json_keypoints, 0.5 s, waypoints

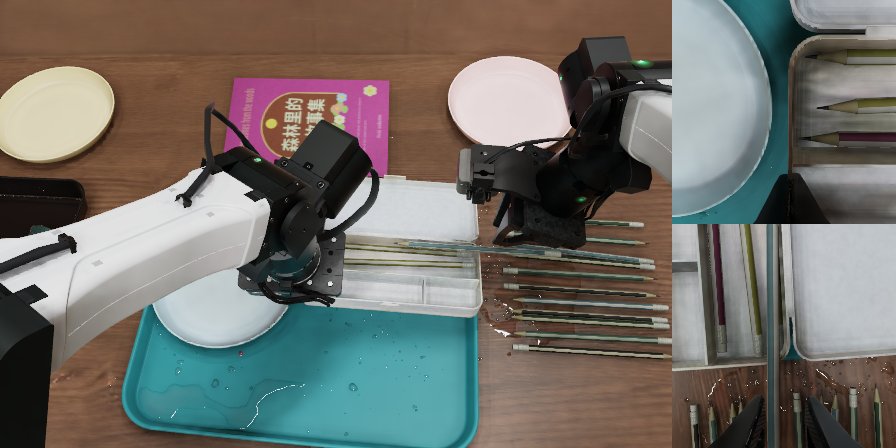R 365 -164 117, 4 37 -93, 99 -10 0, 21. L 314 62 92, 23 1 -97, -5 -100 -2, 2. Camera 1 -14 729, 52 5 -85, 4 -100 -4
{"right": {"points": [360.2, -208.5, 228.5, 344.8, -162.0, 117.1, 385.4, -166.1, 117.2]}, "left": {"points": [287.0, 60.7, 209.0, 313.8, 51.0, 91.9, 314.8, 73.0, 92.4]}}

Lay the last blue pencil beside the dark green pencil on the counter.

{"right": {"points": [357.6, -208.6, 205.1, 339.3, -164.3, 93.2, 380.0, -168.7, 92.3]}, "left": {"points": [287.0, 61.0, 208.5, 313.7, 52.8, 91.3, 314.6, 72.8, 91.9]}}
